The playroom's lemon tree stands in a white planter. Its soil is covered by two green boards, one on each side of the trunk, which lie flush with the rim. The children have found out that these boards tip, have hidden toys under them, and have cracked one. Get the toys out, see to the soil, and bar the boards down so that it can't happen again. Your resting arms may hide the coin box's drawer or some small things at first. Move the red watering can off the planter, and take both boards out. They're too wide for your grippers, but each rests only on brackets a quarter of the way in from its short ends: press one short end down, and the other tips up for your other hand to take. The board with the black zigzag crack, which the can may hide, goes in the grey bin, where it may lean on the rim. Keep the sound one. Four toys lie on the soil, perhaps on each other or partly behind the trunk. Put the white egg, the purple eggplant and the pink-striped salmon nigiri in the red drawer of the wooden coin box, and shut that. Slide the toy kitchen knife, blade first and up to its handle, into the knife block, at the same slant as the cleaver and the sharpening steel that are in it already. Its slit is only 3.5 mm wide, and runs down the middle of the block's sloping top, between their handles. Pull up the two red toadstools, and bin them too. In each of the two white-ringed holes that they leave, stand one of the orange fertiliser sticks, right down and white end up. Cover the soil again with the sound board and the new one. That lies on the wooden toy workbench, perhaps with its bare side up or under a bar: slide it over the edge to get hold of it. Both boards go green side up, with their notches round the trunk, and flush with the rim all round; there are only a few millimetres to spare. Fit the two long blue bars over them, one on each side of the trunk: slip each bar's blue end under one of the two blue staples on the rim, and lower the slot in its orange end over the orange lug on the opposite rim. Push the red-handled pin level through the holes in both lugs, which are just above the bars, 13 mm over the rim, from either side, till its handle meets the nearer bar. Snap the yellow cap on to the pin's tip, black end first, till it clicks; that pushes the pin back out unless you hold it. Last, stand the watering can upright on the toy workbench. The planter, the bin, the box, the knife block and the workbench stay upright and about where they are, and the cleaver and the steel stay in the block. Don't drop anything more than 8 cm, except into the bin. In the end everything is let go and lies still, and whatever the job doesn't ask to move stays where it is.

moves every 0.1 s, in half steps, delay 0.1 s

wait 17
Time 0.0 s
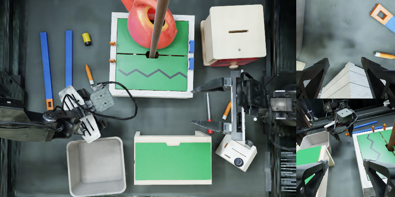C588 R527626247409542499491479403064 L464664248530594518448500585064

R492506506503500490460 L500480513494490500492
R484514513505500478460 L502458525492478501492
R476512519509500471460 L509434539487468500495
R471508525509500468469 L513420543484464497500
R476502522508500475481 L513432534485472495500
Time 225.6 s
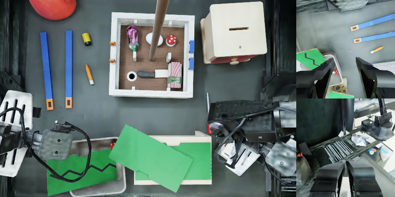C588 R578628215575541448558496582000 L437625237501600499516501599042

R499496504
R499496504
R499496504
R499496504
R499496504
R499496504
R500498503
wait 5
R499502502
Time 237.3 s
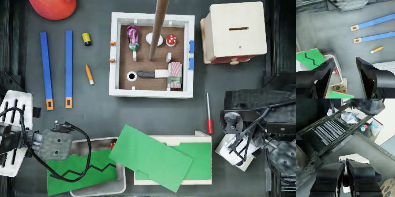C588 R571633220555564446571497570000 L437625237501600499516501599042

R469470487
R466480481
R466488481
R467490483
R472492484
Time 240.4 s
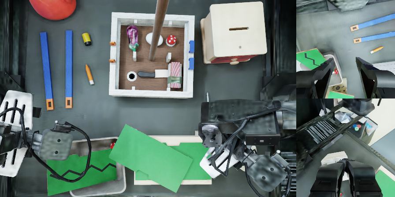C588 R559629214555564446572497569000 L437625237501600499516501599042

R492486491
R495488493
R495490493
R495490493
R495488496
R495488493
R494490495
R494490495
R494490495
R494490495
R494490495
R497492495
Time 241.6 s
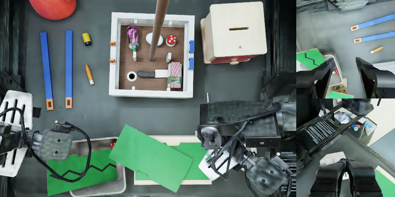C588 R558628213554564446572497569000 L437625237501600499516501599042

R500494497
R500496497
R498496499
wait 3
R503502503
R506506505
R506504505
R506504505
R506504505
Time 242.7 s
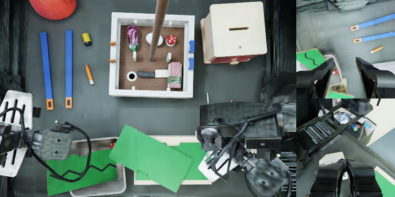C588 R558627213554564446572498569000 L437625237501600499516501599042

R506506505
R506506505
R506504505
R507504504
R507504504
R503502503
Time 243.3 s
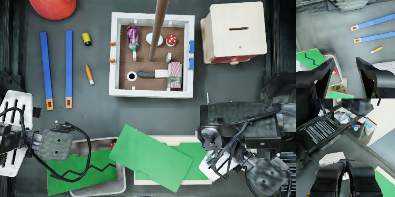C588 R558628213554564446572498570000 L437625237501600499516501599042

R503500503
R503500503
R503500503
R503500503
R503500503
hold
R502504501
R502508501
R500512503
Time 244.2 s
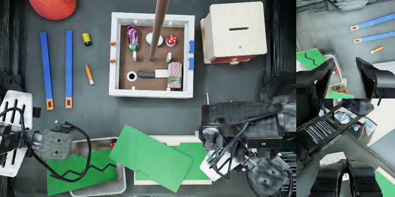C588 R559628213554564446572498570000 L437625237501600499516501599042

R499514502
R497514503
R497516503
R497516503
R500518503
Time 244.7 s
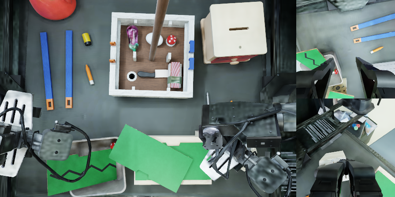C588 R559630213554565446571499570000 L437625237501600499516501599042

R497520503
R500524503
R499528504
R499530504
R500534506505500497500
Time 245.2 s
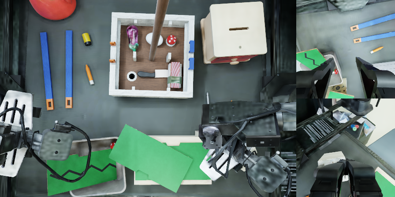C588 R558630213553564444572501570000 L437625237501600499516501599042

R502538507507500495500
R501536508507500495500
R502536510508500494500
R502536510508500494500
R502536510508500494500
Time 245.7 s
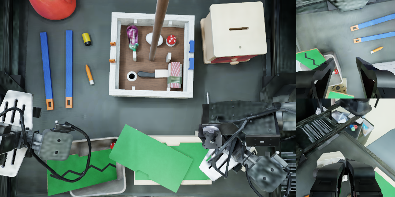C588 R558630212552564443572503569000 L437625237501600499516501599042

R502536510508500494500
R504536511508500494500
R504536511508500494500
R504536511508500494500
R504536511510500495500
R504536511509500492500
R504536511508500494500
R504536511508500494500
R504536511509500492500
R504518511511498493500
R504500511509500492500
R505488515510500495500
R505478515505498497500
R506480521
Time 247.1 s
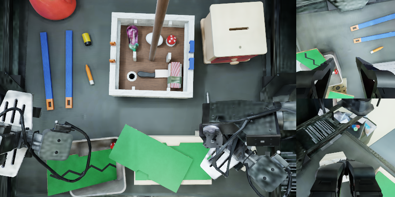C588 R560630214554564446572499570000 L437625237501600499516501599042

R506486526
R507492529
R511496528
R510500525
R509500521
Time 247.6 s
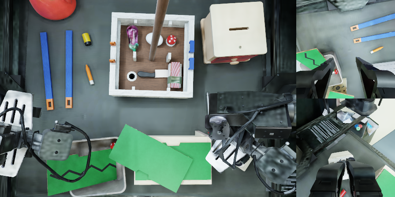C588 R562627219554565446571498570000 L437625237501600499516501599042

R508500518
R508500515
R507500514
R507502511
R507502511
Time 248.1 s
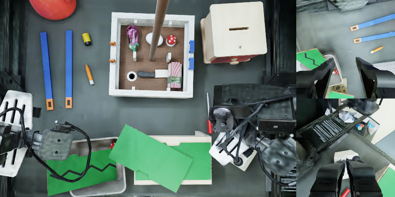C588 R563627222554565446571498570000 L437625237501600499516501599042

R505500512
R505500512
R505502512
R503502508
R502500504
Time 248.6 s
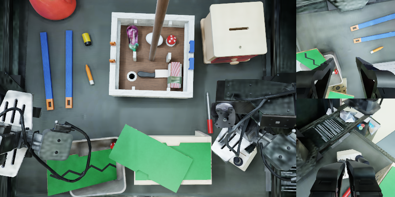C588 R564627224554565446571498570000 L437625237501600499516501599042

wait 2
R500506503
R500510503
R499512502
R499514502
R500516503
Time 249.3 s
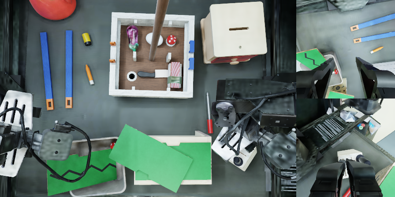C588 R565628224554565446571499570000 L437625237501600499516501599042

R499518502
R499516502
R499518502
R499520502
R499522502
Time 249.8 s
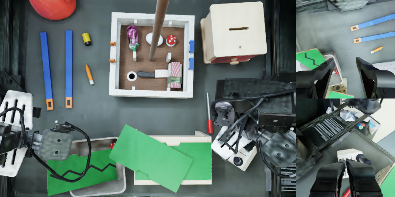C588 R565629224554565446571500570000 L437625237501600499516501599042

R499526502
R499530502
R500532503
R500536503
R500536503505500497500
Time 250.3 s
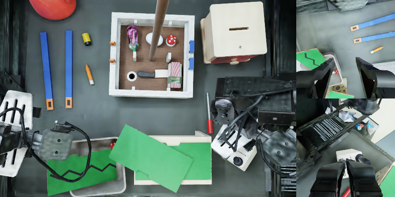C588 R564629224553564444572501570000 L437625237501600499516501599042

R500536503507500495500
R500536503507500495500
R502534504507500495500
R500534503507500495500
R500534503507500495500
R500534503507500495500
R500534503507500495500
R500534503507500495500
R500534503507500495500
R500534503507500495500
R500534503507498495500
R500536503507500495500
R500520503505500497500
R502506501
R502492501503500497500
R499480502501498498500
R479478506504492501500
R455478509508488507500
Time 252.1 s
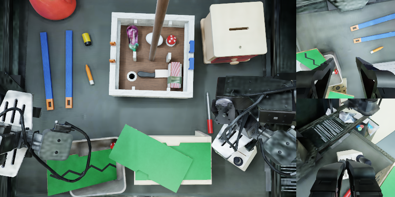C588 R564628224554564445572500570000 L437625237501600499516501599042

R440484512510484506500
R436488513510482506500
R449502507512484505500
R463512500509486505500
R485520493505490504500
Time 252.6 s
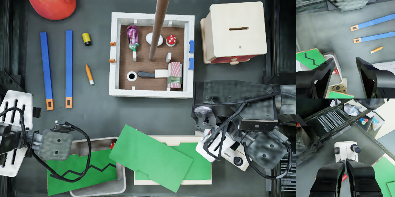C588 R554626227556570455564498577000 L437625237501600499516501599042

R499526489
R507530485
R514534483
R519534484
R520532483
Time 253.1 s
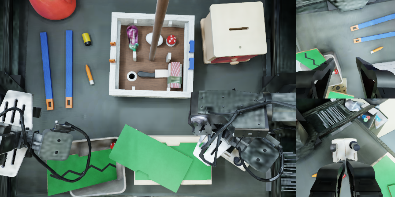C588 R555631225556571457562498578000 L437625237501600499516501599042

R517528483
R516524485
R515520486
R513518488
R512514486
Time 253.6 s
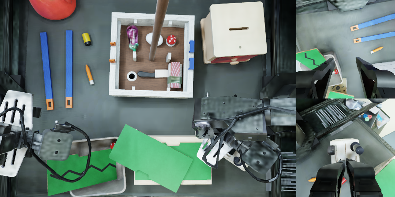C588 R558637223556571458562498578000 L437625237501600499516501599042

R510512488
R508510491
R508510491
R507508492
R508508491
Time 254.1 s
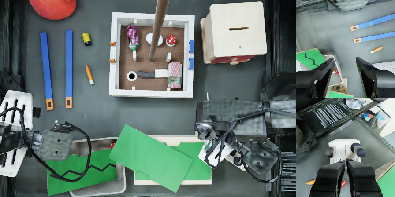C588 R560640221556571458562498578000 L437625237501600499516501599042

R506508490
R506508490
R507504492
R504502495
R501500496
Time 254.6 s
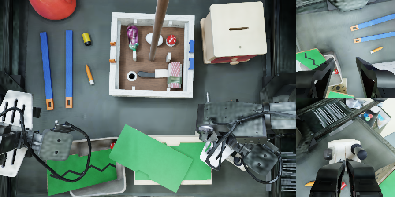C588 R561641220556571458562498579000 L437625237501600499516501599042

R501500496
R501500496
R501500496
R501500496
R501500496
hold
R501500496
hold
R501500496
hold
R500498494
R500496494
R498496496
R498498496
R498500499
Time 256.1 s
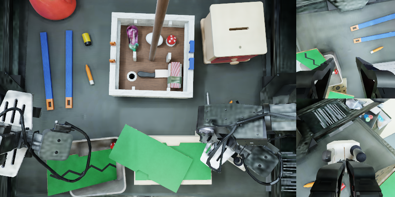C588 R561641220557571458561498579000 L437625237501600499516501599042

R500502503
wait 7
R500502500
R500506500
R500508500
R499510502
R500512500
R500514500
R500512500
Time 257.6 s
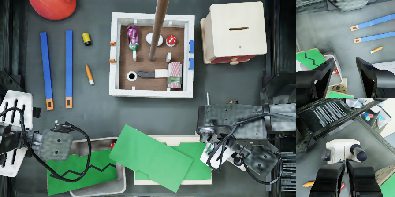C588 R561643220556572458561499579000 L437625237501600499516501599042

R500508500
R502506501
R502504501
hold
R500506500
